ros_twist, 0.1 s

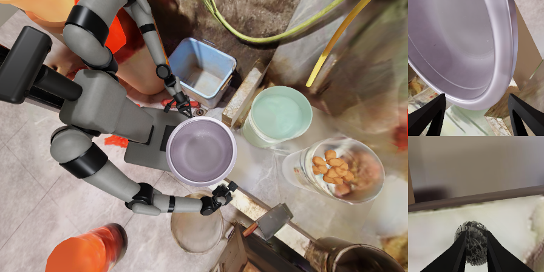R 501 -259 171, 11 40 -91, 84 -53 -13, 19. L 252 115 361, 44 -49 -75, -33 70 -64, 61. Camera 465 -149 1063, -16 21 -97, 98 17 -12

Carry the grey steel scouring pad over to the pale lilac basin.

right_twist: {linear: {x: 0.015, y: 0.011, z: 0.014}, angular: {x: 0.02, y: -0.03, z: 0.03}}
right_gripper: {position: 0.000}
left_twist: {linear: {x: 0.000, y: 0.000, z: 0.000}, angular: {x: 0.00, y: 0.00, z: 0.00}}
left_gripper: {position: 0.063}
